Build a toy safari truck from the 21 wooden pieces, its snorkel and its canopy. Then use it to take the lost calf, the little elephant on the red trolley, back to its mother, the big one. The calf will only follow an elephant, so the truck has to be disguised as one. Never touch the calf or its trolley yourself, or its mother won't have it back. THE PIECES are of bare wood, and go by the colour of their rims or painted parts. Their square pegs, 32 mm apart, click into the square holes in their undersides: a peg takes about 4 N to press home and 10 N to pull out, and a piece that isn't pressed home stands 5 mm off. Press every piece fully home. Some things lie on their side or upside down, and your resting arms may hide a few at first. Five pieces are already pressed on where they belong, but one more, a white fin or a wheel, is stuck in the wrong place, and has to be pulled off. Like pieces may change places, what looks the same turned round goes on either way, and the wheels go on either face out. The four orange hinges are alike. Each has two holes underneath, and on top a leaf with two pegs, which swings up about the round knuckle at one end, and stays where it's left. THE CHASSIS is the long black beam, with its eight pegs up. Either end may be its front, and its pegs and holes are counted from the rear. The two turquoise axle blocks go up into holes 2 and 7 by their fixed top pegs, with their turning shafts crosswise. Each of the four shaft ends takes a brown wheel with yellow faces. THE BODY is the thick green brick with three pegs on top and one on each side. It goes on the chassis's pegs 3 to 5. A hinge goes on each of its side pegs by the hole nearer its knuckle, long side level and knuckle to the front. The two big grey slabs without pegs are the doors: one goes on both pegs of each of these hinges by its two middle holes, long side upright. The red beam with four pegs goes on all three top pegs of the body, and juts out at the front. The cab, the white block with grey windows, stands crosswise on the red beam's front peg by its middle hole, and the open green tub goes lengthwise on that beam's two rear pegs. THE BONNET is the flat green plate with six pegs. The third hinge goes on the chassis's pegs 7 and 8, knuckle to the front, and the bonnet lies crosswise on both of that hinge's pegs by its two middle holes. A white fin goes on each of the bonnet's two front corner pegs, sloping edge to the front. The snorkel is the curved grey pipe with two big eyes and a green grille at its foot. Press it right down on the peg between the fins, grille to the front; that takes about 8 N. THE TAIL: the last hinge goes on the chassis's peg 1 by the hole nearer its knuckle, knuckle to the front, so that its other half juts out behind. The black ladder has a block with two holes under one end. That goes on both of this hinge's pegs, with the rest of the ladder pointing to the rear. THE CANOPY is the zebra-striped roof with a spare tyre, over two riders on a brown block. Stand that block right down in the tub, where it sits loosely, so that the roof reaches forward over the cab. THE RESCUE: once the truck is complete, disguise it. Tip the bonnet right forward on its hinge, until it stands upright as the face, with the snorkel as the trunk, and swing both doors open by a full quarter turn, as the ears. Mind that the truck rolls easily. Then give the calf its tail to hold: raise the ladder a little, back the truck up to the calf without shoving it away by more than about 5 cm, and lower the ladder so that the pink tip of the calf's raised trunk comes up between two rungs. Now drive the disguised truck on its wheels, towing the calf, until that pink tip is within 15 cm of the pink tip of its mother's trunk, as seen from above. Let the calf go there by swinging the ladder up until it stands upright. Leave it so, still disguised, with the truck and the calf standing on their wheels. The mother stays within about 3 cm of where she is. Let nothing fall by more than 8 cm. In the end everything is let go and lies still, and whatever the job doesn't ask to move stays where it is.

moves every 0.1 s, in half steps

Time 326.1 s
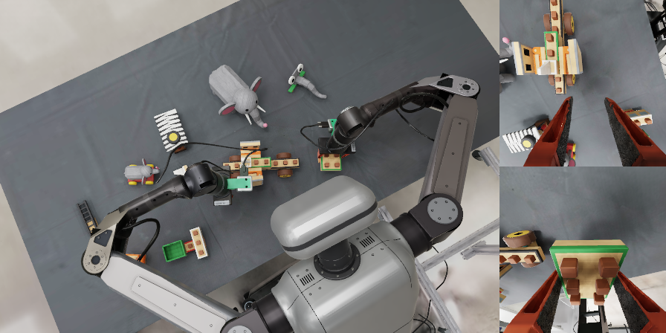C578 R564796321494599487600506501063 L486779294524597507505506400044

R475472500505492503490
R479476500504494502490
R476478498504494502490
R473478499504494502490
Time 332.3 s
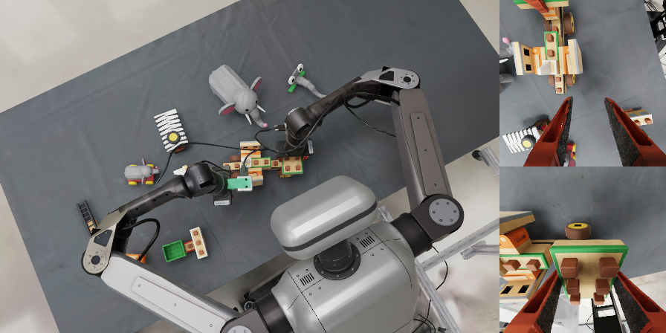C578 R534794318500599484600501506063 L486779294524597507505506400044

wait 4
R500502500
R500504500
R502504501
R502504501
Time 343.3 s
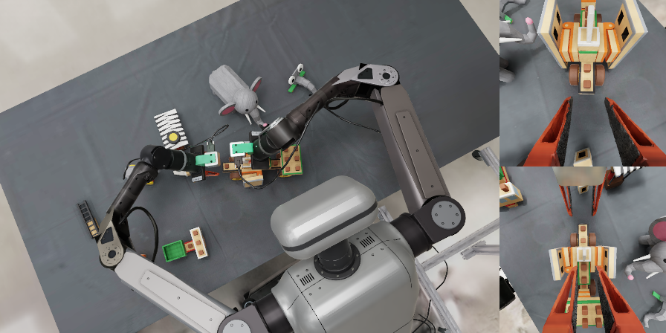C578 R502780317465594499494499600024 L474800314563578505508500400044

R498502495
R498500495
R498500495
R498498495
R498498495
hold
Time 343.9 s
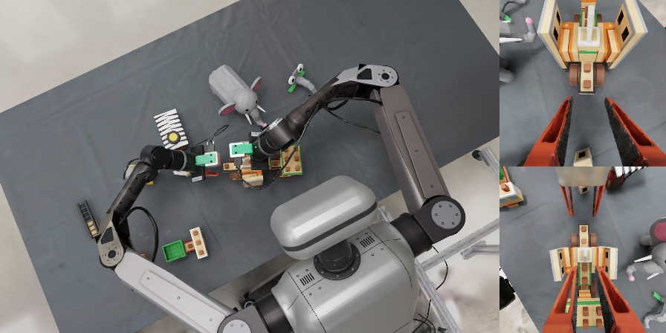C578 R501780317465594499494499600024 L474800314563578505508500400044

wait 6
R496512500 L504506500
R491522500497498501500 L510514503
R489532499 L514518503
R495526497 L511514501
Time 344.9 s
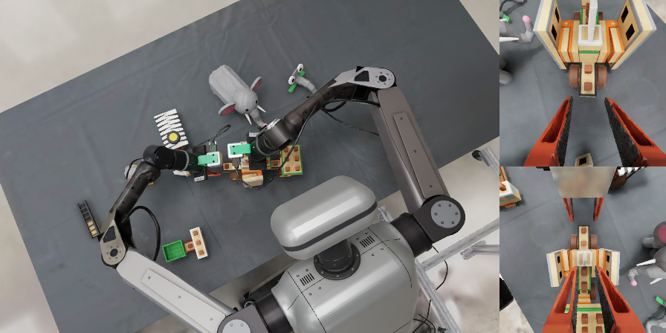C578 R500783317465594498493499600024 L476802314563578505508501400044

R494526494 L511514501498500499500
R491526495 L512518504
R488532496 L517524502
R491524495 L514518503
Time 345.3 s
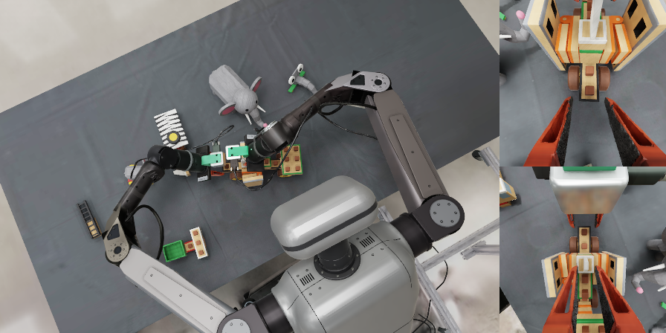C578 R498788317465594498493499600024 L478805315563578505508500400044

R494522494 L513516500
R493522496 L515518501
R495520497 L513516500
R499512497498500499476 L513514500
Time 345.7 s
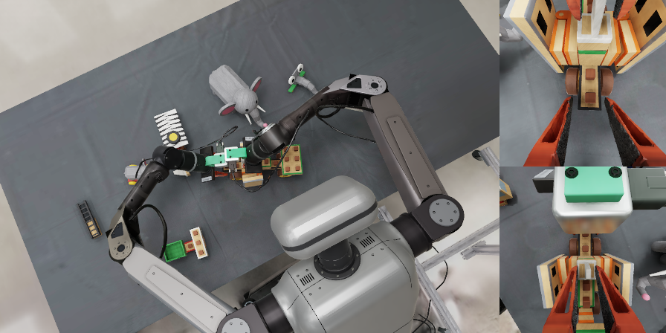C578 R497791316465594498493500600018 L480808315563578505508500400044

R501506498498500499476 L511514501
R500502500500500500489 L507510499498500499474
L504506497498500499474
L500502500498500499484
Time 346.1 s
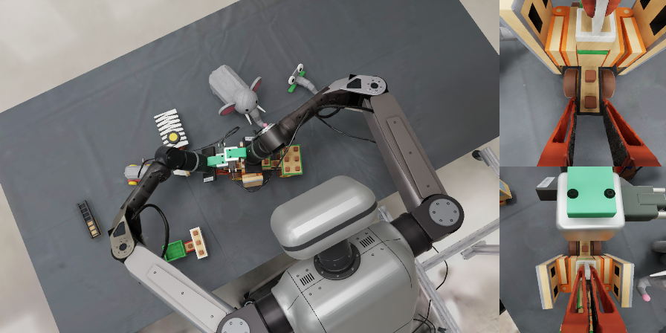C578 R497791316465594498493500600005 L482809315563578504508499400031

L499500502501500498488
L499500502500500500488
L499502502500498500488
R496498498 L496508498
R494494499501498503496 L495512497499498502490
R494494499 L496512495
R492490498 L494514494
R488486501502498505496 L493518492
R489488499502496505496 L493518492
R488486498506496506496 L493520492
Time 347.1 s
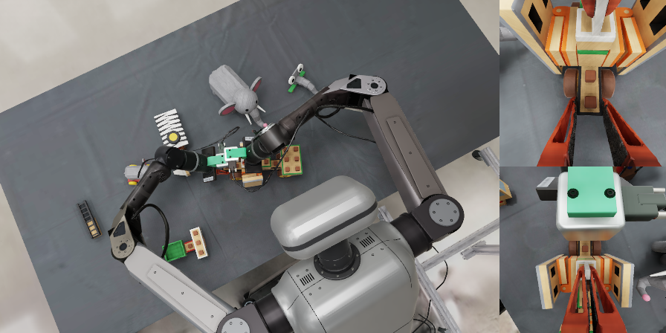C578 R497791316465594498493499600005 L482809315563577504508499400031

R485484499508498506496 L493522492496500503490
R485482499508496506496 L491522491
R484480500499496506496 L491522491
R484478500492496507496 L493522492
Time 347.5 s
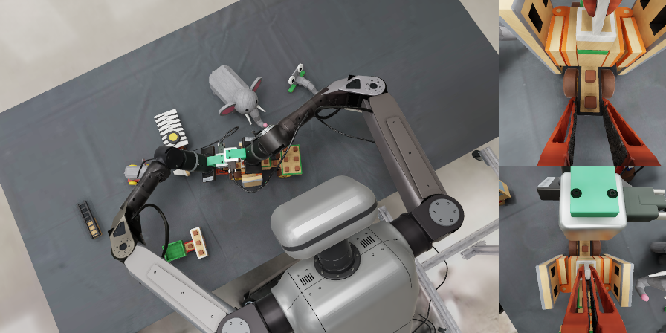C578 R497791316465593499493498600005 L481809315563577504508499400031

R485478503496496507496 L493522492
R484478500507496508496 L493522492
R485478499508496506496 L495520493
R485480499505496507496 L495518493
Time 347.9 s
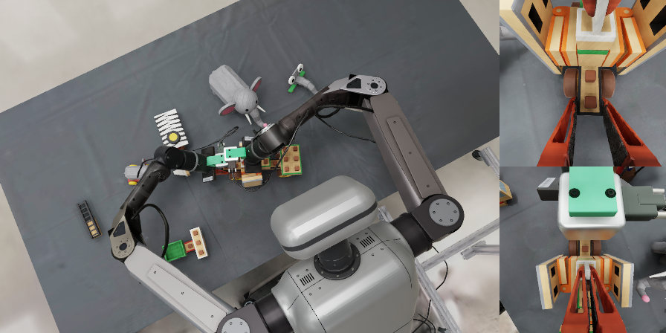C578 R496791316464593498493500600005 L481809315563577504508499400031

R485480499503496506496 L497516494499498502490
R485480499503496506496 L496514495
R485478499503496506496 L498512495
R485478499503496506496 L499512497
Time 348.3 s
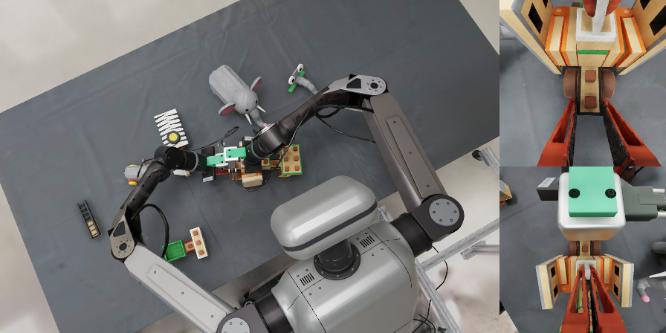C578 R497791316464593498493499600005 L481809315563577504508499400031

R485480499503496506496 L499510497
R485478499503496506496 L499508497500500500490
R485478499503496506496 L499508497
R485478499503498506496 L501506498
R485480499503498506496 L500504500
R485478499503496506496 L502504501
R484480500503496506496 L502502501
R485480499503496506496 L502500501503500499490
R485478499502496508496
R484478500503496506496
R485480499503496506496
R485480499503498506496
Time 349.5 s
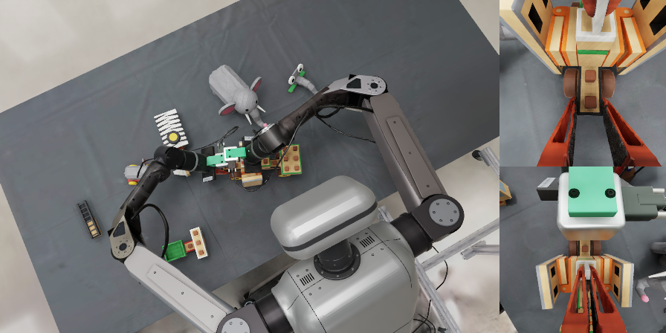C578 R496791317464593498493499600005 L481809315563577505508499400031

R485480499503498506496
R486480497502496505496
R486480497502496505496
R486480497501496507496
R486480497501496507496
R486480497501498507496
R486480497502498505496
R486480497502496505496
R486480497503496506496
R485478499503496506496 L497508496497500501490
R484476500503496506496 L494514494
R484476500505496507496 L494518490496500503490
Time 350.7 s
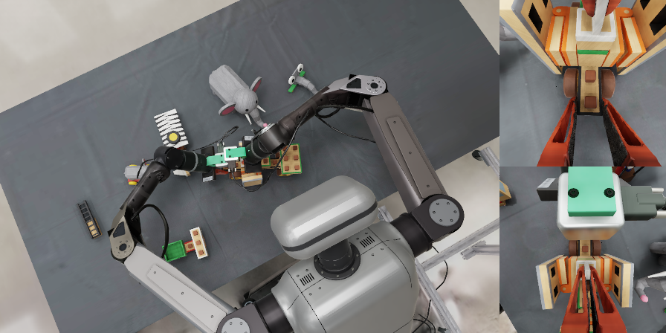C578 R496791317464593499493499600005 L481809315563577505509500400031

R484476500505496507496 L495518488
R481472501504496509496 L493520487
R479470500504496509496 L493522487
R479468500504496509496 L493524487497502505490
R477466501506494510496 L491526486495502504490
R477464501505494512496 L491526486497502505490
R475462500505494512496 L491526486497502505490
R475462500505494512496 L491526486497502505490
R472460501507494513496 L491526486497502505490
R472460501507494513496 L493522487
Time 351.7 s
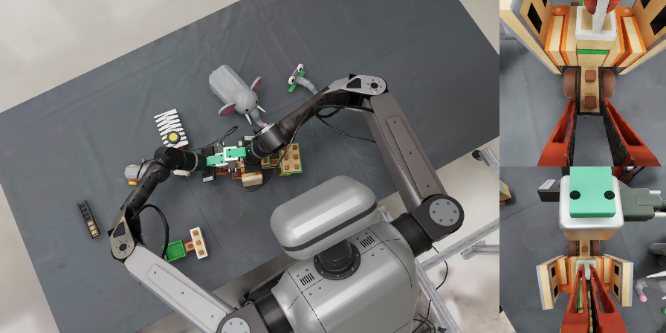C578 R496790317464593499492498600005 L481809315564577505509499400031

R475462500505494512496 L495518488
R477468501503496511496 L496518491
R492488502 L504516493
R497494505 L504514493499504502490
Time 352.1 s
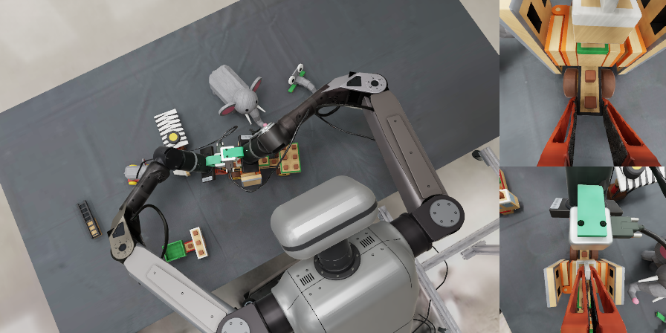C578 R493786316459591499490496599005 L481809315563578505509499400031

R497494505 L502512492
R498494504 L499512493
R498494504 L498508495
R498494504 L498508495
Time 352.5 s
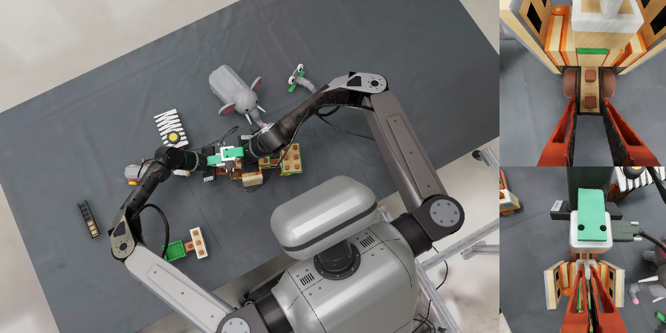C578 R493786317459591499490496599005 L481809316563577505509499400031

R497494505 L498508495
R497494505 L498506495500500500490
R498494504 L497504496
R498494504 L499504497
R498494504 L501502498
R498494504 L501500498
R498494504 L501498498
R497494505
R498494504
R498494504
R498496504
R498496504
R498496504
R498496504
R498496504
R499496502
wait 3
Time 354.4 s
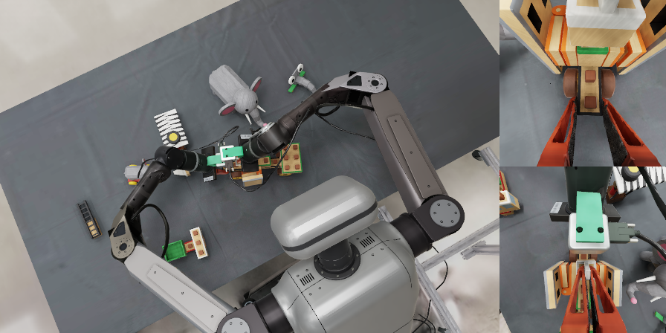C578 R493785317459591500490495599005 L481809316563577505509499400031

R502488501 L500500500500502500515
R502476501502500501496 L499500502500502500515
R502468501 L499500502500500500511
R502478501
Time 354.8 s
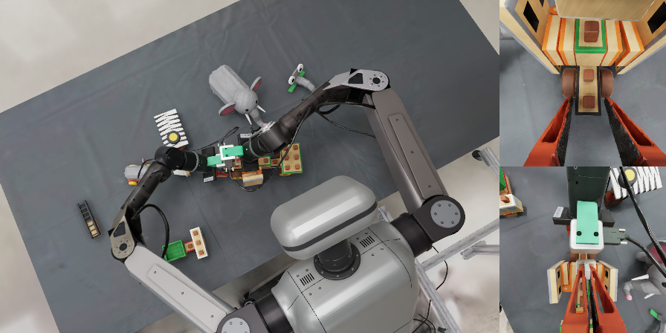C578 R492781317458591501489494599005 L481809315563577504508499400044

R509482500504498502496 L496494503
R518482496 L492490502
R523478499504498500496 L489486503
R523476503504498500496 L487484502
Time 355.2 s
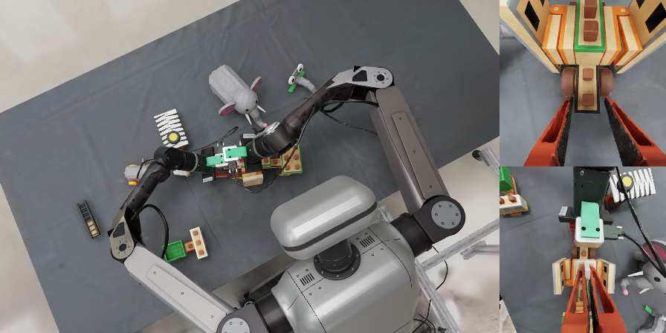C578 R494778316457590501487492599005 L481809315563577504509498400044

R526476503504498500496 L486482504
R520482504 L489486503
R523488503502500501496 L489486503
R529490502 L487482502
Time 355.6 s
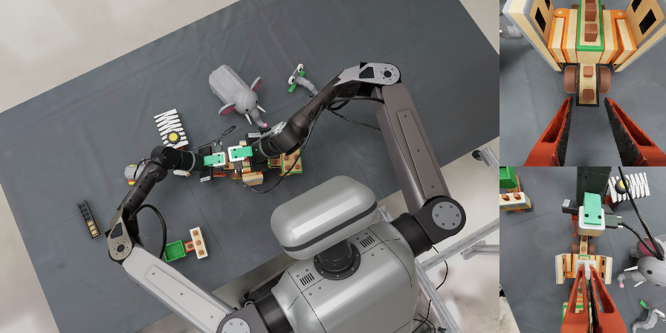C578 R499774315456590502485490598005 L479807315563577504509498400044

R533490502501498498496 L487480502
R534490505 L487480502
R532490504503500499496 L487482502502502501500
R533490502 L487480502
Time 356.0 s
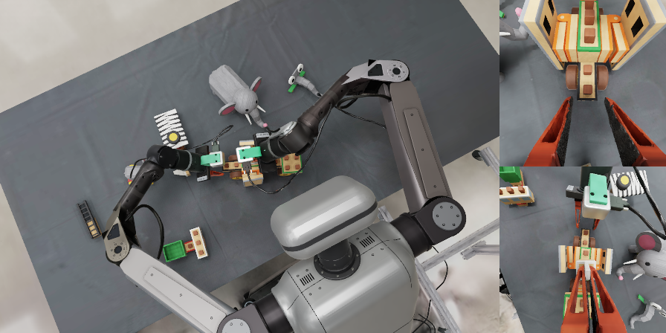C578 R504772315456590502483489598005 L477804315563578504509499400044

R533490502502500501496 L487480502
R528492503 L489484503
R529494504 L495484502504502500500
R530496503 L498482504
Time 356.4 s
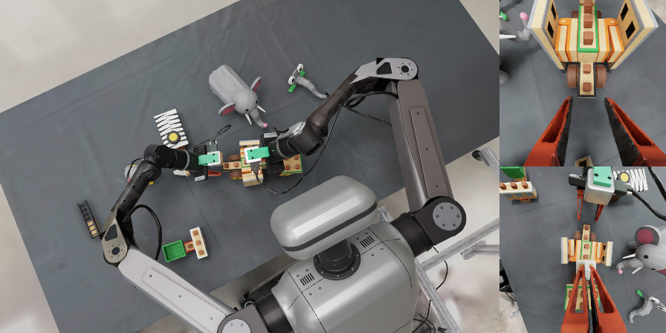C578 R509771314455589502483489598005 L476802314563578504508499400044

R533496502501500498496 L498480504504502500500
R536498501 L497478505506502501500
R536498501 L500478504506502501500
R536498501 L500480504505502503500
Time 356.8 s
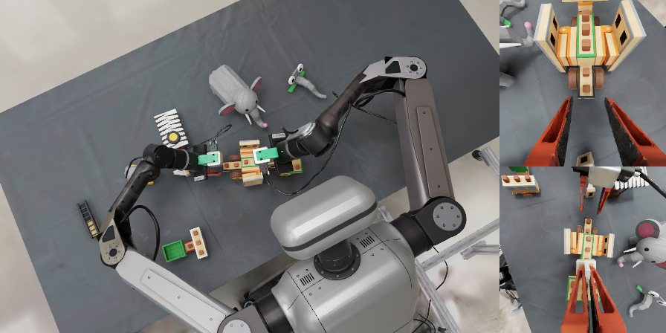C578 R514770314455589502482488598005 L476799314563578505506501400044

R535496503 L500480504
R530498503 L499484506504502500500
R530500503499504497496 L497488505
R531502501498504495496 L498494504
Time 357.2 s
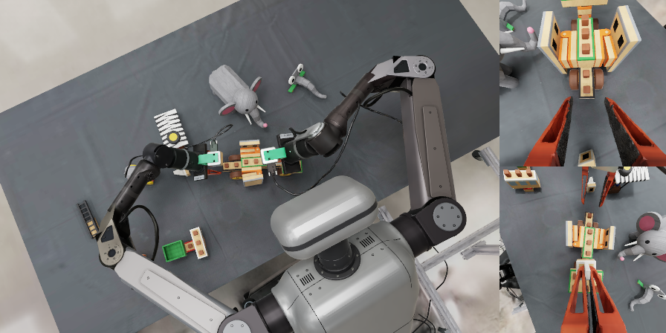C578 R520770314456590502483489598005 L476798315562578506505503400044

R534504500498504495496 L498494504
R536504501 L498494504
R537504499497502496496 L498494504
R536504501 L498494504
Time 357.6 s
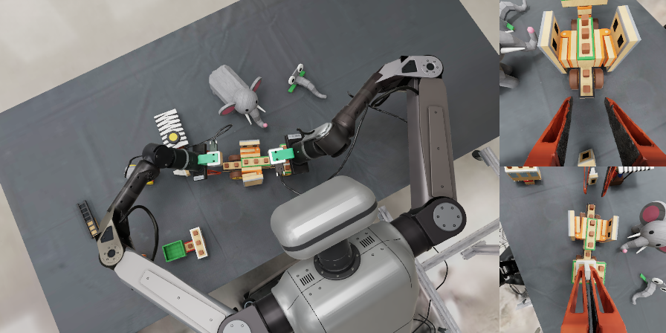C578 R525770313458591502483490598005 L476797315562578506505503400044

R524504502 L500494504
R524508502496506498496 L500496504
R526512498496506495496
R529514497496506495496
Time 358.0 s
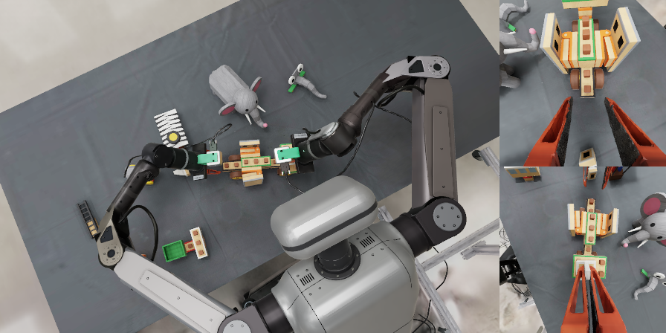C578 R529770313458591502485491598005 L476797315562578506505504400044

R527516496494506494496
R526516498494504494496
R523514499496504495496
R519510499496504498496
